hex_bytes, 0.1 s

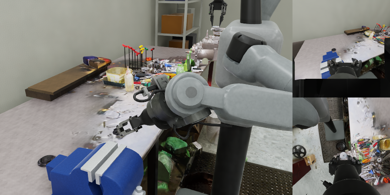R 388 171 1399, 2 100 2, -89 1 46, 40. L -61 377 638, -55 60 58, 72 -2 69, 89. Camera 611, 0 40 92, 100 0 0

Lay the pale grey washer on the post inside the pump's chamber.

7B88027EF7F680D82AAA0800800800800800800000
